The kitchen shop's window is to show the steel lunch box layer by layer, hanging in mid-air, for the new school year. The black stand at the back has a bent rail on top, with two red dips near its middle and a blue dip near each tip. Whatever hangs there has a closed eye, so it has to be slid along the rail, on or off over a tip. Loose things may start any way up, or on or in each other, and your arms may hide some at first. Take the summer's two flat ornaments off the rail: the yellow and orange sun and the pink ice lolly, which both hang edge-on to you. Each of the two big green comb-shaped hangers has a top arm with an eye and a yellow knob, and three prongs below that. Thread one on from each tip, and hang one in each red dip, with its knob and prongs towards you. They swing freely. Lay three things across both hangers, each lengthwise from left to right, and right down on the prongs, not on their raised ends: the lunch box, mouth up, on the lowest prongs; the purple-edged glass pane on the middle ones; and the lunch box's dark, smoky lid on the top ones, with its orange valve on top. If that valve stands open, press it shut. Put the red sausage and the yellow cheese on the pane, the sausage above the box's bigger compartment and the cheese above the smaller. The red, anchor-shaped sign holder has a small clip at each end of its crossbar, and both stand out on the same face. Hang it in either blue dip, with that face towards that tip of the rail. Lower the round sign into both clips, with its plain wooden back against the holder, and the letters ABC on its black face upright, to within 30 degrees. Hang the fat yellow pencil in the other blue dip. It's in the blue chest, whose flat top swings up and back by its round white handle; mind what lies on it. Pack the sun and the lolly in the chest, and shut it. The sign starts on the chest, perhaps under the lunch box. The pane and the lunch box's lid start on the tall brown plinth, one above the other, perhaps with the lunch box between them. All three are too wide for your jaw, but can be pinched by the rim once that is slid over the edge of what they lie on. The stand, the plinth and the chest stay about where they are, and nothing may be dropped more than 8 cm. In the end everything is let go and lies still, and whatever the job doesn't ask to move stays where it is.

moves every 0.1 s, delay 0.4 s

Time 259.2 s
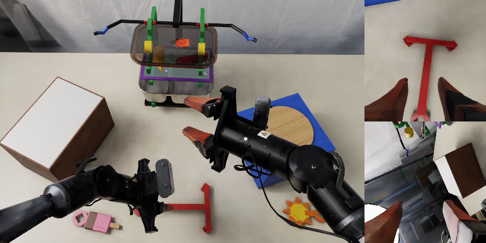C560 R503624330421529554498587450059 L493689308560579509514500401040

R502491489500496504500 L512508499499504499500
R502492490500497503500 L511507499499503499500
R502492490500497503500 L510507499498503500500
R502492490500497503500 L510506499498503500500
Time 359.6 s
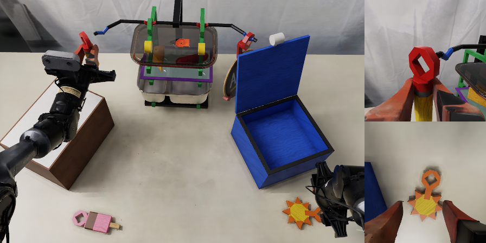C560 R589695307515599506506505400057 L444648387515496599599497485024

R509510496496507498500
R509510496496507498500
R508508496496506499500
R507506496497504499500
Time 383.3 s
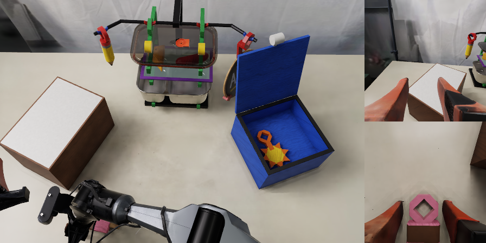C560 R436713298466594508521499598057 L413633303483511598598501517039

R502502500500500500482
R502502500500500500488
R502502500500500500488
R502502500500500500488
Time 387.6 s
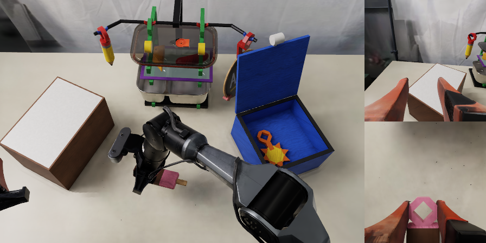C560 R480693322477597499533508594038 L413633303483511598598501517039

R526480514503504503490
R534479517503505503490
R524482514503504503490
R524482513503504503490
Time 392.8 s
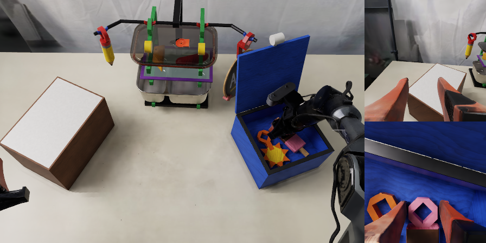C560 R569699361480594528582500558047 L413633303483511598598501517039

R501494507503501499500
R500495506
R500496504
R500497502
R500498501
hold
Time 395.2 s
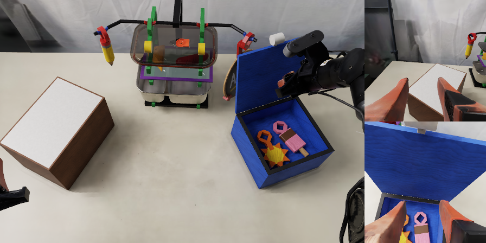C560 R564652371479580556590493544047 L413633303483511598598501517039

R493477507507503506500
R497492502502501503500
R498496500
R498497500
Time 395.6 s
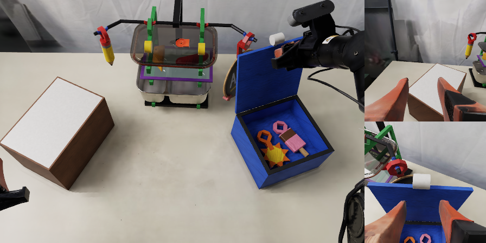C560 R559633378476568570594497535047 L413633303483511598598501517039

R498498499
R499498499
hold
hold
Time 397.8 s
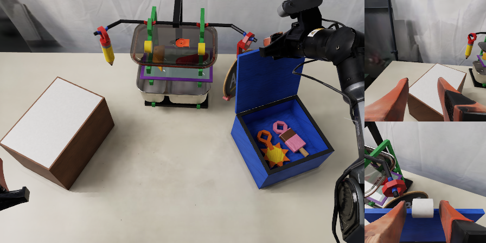C560 R555637387475564572594500533047 L413633303483511598598501517039

R500500501501500499493
R499501501500500499493
hold
hold
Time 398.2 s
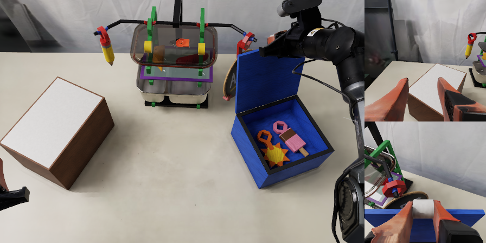C560 R555636387475564572594499533026 L413633303483511598598501517039

hold
R506500487
R512501473498500500490
R511501470497499500490
R512503466496499500490
R513504462496499500490
R511505469497499500490
R511507468497499500490
R512509465496499500490
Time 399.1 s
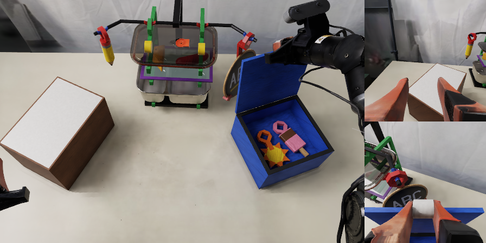C560 R558635379476565572595499532026 L413633303483511598598501517039

R509509471496499500490
R510512469496499500490
R511514466497499500490
R509513471497499500490
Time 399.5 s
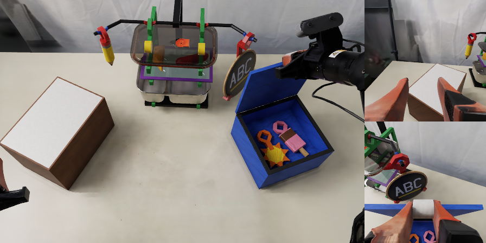C560 R561635370476566572595499532026 L413633303483511598598501517039

R509516470497499500490
R510519468496499500490
R507516474497499501490
R507520473496499500490
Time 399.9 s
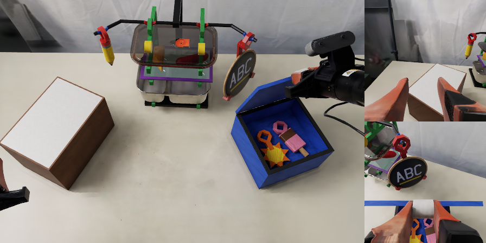C560 R565638359477568570595499532026 L413633303483511598598501517039

R508523470496499500504
R506520475497499501490
R508523476497499500493
R510526476498500500493
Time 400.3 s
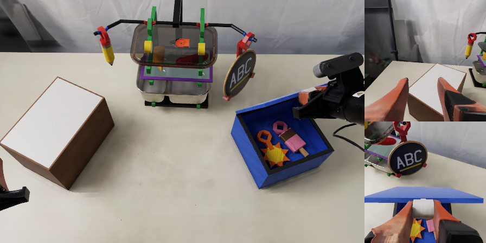C560 R568642351478569568595499532026 L413633303483511598598501517039

R510532473497500500493
R510535473497500500490
R507525482
R506526484497500500490
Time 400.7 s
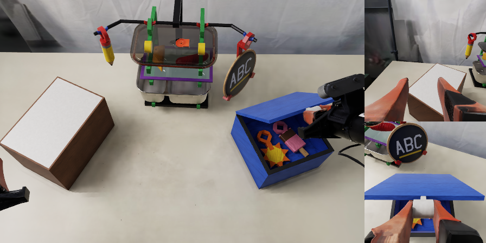C560 R571649342478572566595499532026 L413633303483511598598501517039

R506529484497500500490
R504525486
R504529488497500500490
R504533488496500501490
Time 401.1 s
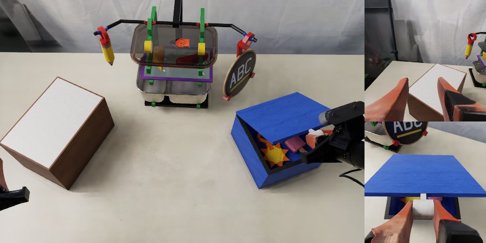C560 R575659334479574564595498533026 L413633303483511598598501517039

R503531490496500501490
R502534491495499500490
R500535492495499500490
R500533493495499500490
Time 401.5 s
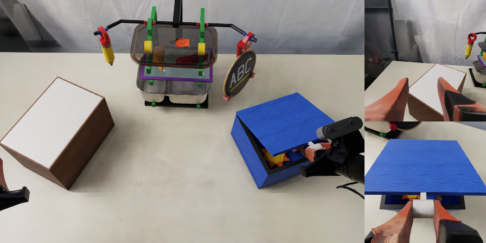C560 R576668330480577561595498533026 L413633303483511598598501517039

R499529495495499501490
R498525496496499501490
R498518497497499501490
R497516497497499501490
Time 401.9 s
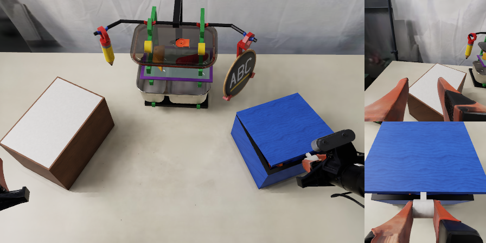C560 R577678327481579558595498533026 L413633303483511598598501517039

R497515497497499501490
R498516497497499501504
R498515497497499501490
R497511498498499501493
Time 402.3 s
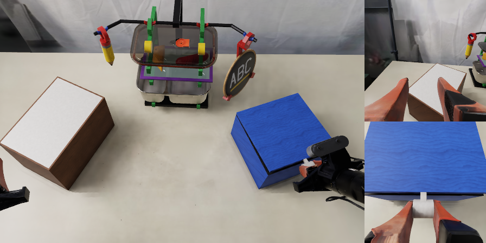C560 R577684326482581556595498533026 L413633303483511598598501517039

R497508498498499502493
R498503499499499501520
R499498501500499501520
R499498501500499501513
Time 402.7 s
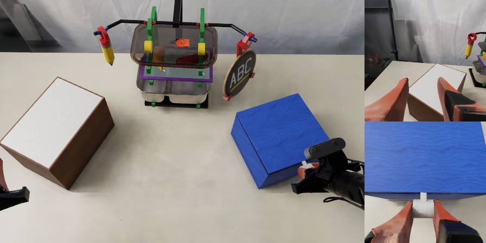C560 R578687326483582555595498533026 L413633303483511598598501517039

hold
R498501500
R498501499
R498501499
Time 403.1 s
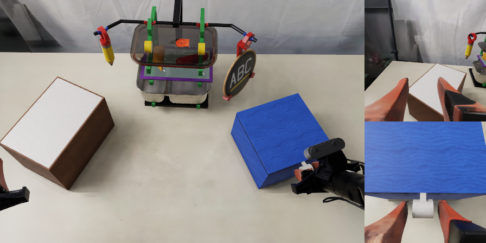C560 R578687326483582555594498533045 L413633303483511598598501517039

hold
hold
hold
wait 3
R502493495
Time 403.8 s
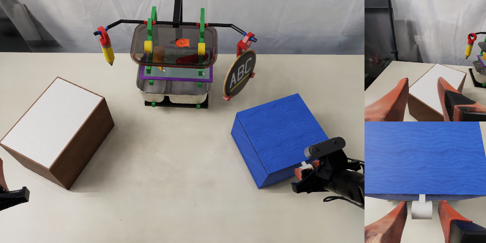C560 R578687326483582555594498533045 L413633303483511598598501517039

R504486490
R505480487
R504477486
R504476486
R504475487
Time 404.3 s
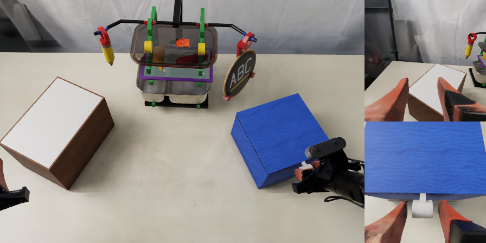C560 R578685325482582555594499533045 L413633303483511598598501517039

R504474486
R504473486
R502482490
R500490494
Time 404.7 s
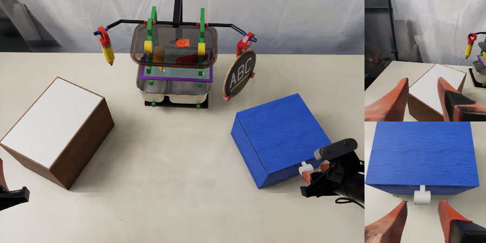C560 R580679322481582555594499534045 L413633303483511598598501517039

R499497498
R500498501
hold
hold
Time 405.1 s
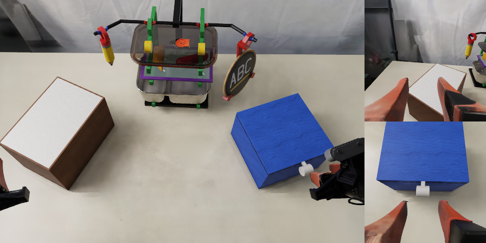C560 R581672318481582554594499534045 L413633303483511598598501517039

hold
hold
hold
hold
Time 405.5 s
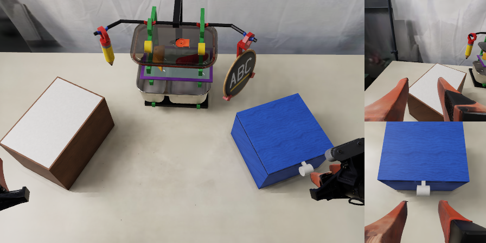C560 R581672318481582554594500534045 L413633303483511598598501517039

hold
hold
hold
hold
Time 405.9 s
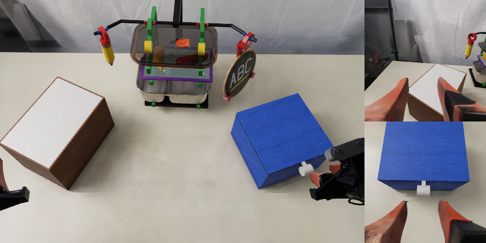C560 R580672318481582554594500534045 L413633303483511598598501517039

hold
hold
hold
hold
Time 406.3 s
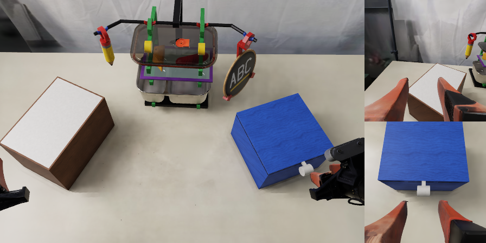C560 R580672318481582554594499534045 L413633303483511598598501517039

done
